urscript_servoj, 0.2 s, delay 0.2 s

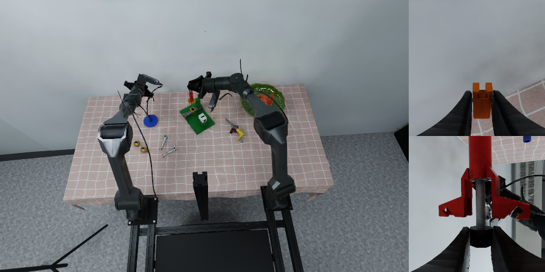R joints 16 122 -101 79 49 83, 486 29 231, 34 88 -33, -93 36 0, 19. L joints 0 121 -84 4 0 24, 588 284 145, 84 2 -54, -26 -85 -45, 16. Camera -187 8 1011, 46 -2 -89, -8 -100 -2
servoj([0.2845, 2.1332, -1.7650, 1.3753, 0.8610, 1.4546]) # right
rq_move(207) # right
servoj([-0.0071, 2.1140, -1.4684, 0.0774, -0.0077, 0.4128]) # left
rq_move(215) # left

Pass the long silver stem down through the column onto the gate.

rq_move(216) # right
servoj([-0.0152, 2.1686, -1.3196, 0.6185, -0.4739, -0.0464]) # left
rq_move(255) # left
